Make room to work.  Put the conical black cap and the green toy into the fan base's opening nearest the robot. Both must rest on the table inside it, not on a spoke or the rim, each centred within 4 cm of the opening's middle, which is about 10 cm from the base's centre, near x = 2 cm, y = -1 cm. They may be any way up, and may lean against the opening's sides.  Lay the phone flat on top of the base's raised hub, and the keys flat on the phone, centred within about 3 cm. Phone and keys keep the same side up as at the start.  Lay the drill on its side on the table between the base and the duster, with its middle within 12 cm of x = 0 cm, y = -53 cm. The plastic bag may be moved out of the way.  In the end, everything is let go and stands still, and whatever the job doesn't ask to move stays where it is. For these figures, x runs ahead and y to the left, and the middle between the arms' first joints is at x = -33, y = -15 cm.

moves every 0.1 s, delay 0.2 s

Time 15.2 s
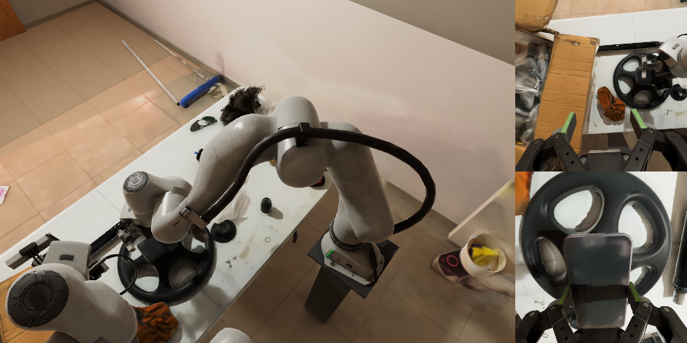C552 R413758370500600499431500573087e515629372 L393680306464589530566502575090e517635222

R495503496
R496504495
R496504494
R497501497
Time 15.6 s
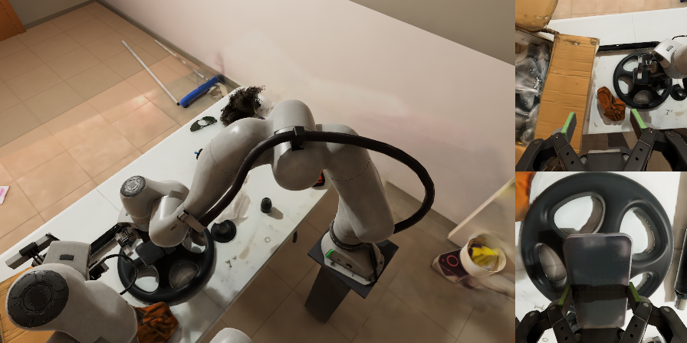C552 R411759368500600499431500573087e513631371 L393680306464589530566502575090e517635222

hold
hold
hold
hold
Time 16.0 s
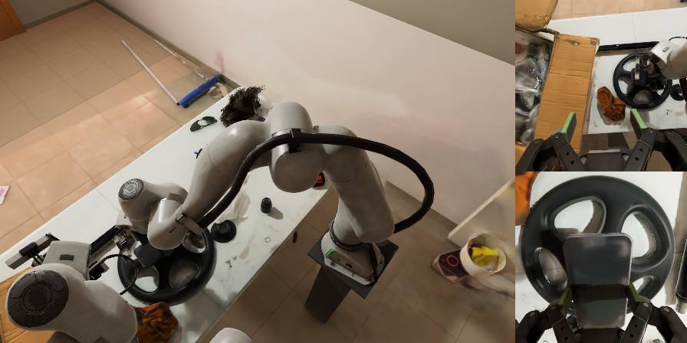C552 R411760368500600500431500573087e512632371 L393680306464589530566502575090e517635222

R501502500
R501505499
R501507499
R500507499
R500507498
R500506498
R500504499500500500514
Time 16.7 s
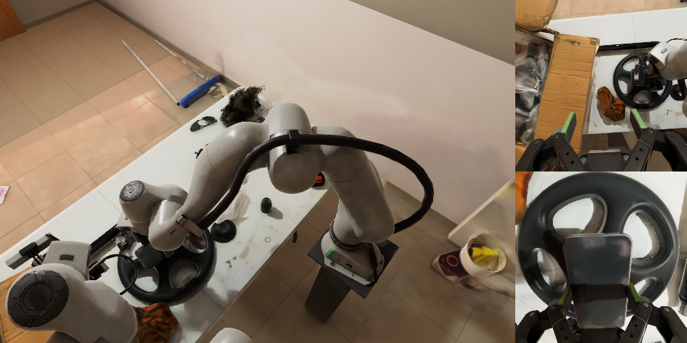C552 R411763367500600500431500573087e511633370 L393680306464589530566502575090e517635222

hold
hold
hold
hold
